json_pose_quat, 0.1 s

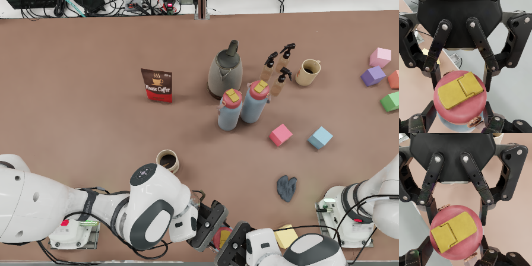R -129 -65 218, 24 33 -91, 80 -60 -1, 65. L -106 -34 214, -38 -52 -77, -80 60 -1, 65. Camera -89 8 1036, 36 2 -93, -1 -100 -2
{"right": {"position": [-0.129, -0.065, 0.218], "rotation": [0.096, -0.875, -0.437, -0.185], "gripper": 0.065}, "left": {"position": [-0.106, -0.034, 0.214], "rotation": [0.304, 0.418, -0.842, 0.155], "gripper": 0.065}}

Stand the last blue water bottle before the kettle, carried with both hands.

{"right": {"position": [-0.125, -0.061, 0.247], "rotation": [0.100, -0.872, -0.436, -0.198], "gripper": 0.025}, "left": {"position": [-0.109, -0.038, 0.244], "rotation": [0.314, 0.418, -0.838, 0.156], "gripper": 0.025}}
